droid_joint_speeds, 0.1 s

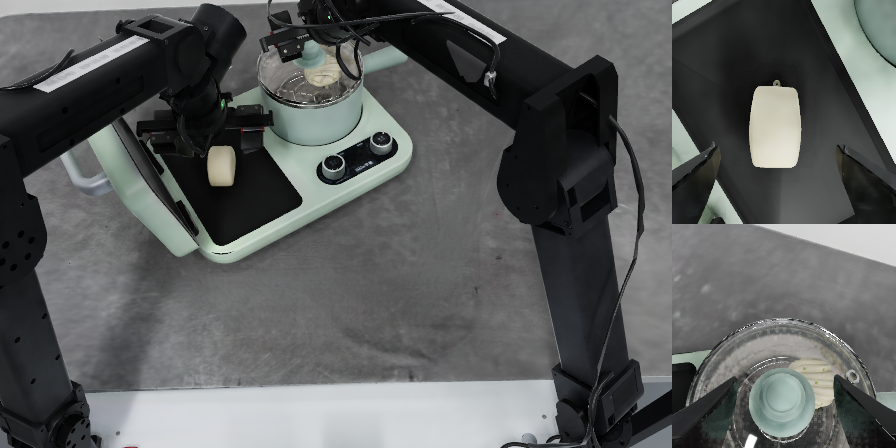R joints 34 122 118 -39 6 7, 507 4 205, 65 27 -71, 39 -92 1, 57. L joints -28 107 90 -57 -8 -28, 378 139 117, 28 1 -96, 3 -100 -1, 69. Camera -158 -13 752, 54 -1 -84, -4 -100 -1

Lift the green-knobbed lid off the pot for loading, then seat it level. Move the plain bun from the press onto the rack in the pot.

[0.00, -0.01, 0.01, 0.00, 0.00, 0.00, 0.34, 0.00, 0.03, 0.04, -0.03, 0.01, 0.04, 0.21]
